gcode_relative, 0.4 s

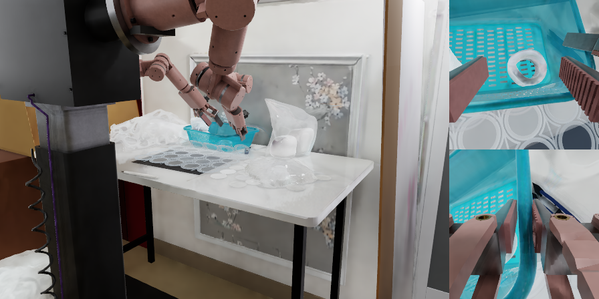R 647 -45 66, 69 22 -69, -21 -85 -47, 13. L 614 56 108, 60 -27 -75, -29 -95 11, 68. Camera -573 -794 358, 80 55 -24, 56 -83 -1

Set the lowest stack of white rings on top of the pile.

T1 G91 G1 X0.0 Y0.0 Z0.0 A0.0 B0.0 C0.0 S0.0
T2 G91 G1 X16.8 Y-10.9 Z-35.5 A0.1 B0.1 C0.2 S67.9
